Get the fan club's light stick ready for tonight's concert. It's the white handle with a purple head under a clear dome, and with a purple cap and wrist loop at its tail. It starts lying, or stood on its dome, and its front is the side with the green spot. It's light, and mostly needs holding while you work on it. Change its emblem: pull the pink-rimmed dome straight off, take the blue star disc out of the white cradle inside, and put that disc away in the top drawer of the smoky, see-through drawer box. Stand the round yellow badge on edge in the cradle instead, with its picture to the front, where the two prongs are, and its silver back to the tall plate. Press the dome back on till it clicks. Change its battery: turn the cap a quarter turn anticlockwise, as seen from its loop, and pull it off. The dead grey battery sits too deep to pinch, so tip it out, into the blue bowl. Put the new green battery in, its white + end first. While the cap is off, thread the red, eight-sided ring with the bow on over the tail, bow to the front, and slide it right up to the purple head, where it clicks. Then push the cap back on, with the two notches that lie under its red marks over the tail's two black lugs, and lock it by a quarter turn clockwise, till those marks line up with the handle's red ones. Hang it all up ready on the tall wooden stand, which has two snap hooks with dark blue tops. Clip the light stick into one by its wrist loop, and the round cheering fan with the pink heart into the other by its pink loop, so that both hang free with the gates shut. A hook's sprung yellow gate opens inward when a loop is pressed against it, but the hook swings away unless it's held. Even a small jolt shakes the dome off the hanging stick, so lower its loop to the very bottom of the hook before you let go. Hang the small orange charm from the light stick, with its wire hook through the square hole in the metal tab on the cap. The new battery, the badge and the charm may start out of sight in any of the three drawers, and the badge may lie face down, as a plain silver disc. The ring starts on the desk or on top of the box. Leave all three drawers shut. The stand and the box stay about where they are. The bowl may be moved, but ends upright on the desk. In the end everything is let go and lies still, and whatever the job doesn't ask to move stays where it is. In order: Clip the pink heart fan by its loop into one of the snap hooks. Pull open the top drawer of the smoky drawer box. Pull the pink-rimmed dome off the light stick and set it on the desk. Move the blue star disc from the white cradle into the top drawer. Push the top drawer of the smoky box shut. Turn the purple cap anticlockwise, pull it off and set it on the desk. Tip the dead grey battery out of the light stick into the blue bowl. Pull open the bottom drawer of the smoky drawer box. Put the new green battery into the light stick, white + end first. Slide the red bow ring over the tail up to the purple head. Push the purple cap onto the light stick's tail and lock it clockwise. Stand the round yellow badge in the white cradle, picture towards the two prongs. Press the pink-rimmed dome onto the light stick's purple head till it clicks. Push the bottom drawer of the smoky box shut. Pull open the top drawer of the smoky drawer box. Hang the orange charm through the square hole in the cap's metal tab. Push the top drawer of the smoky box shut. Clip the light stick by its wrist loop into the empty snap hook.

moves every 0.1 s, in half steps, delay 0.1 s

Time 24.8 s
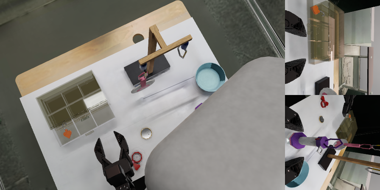C580 R569707276418552526527494596060e652599244 L462726257465549580591500541052e448636161

R481522509496490500500 L475508487495496496500
R483526504494488500500 L479508489495496496500
R484524508496490500500 L477510486494498498500
R486520507496492498500 L482506491496498498500
R488516504496494498500 L485504494496498498500
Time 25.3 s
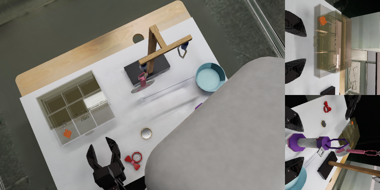C580 R566712277417553517518497598060e650604247 L457729253464554576590500543052e446633160

R490510504e493514495 L491502496
R493510501497496501500e494514493 L492498499501498498500
R493510501 L494500500499498497500
R494508504498498499500 L494500500
R494506500 L496498500
